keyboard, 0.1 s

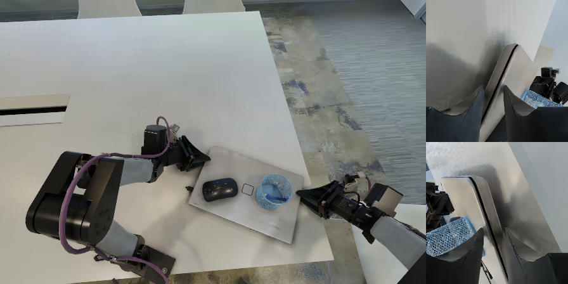R 283 675 161, -54 53 65, 33 85 -41, 23. L -29 675 282, 75 53 40, 47 -85 24, 23. Camera 702, 0 89 46, 100 0 0

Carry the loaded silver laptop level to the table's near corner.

R> f3 s1 x23 L> a1 f2 s1 x23
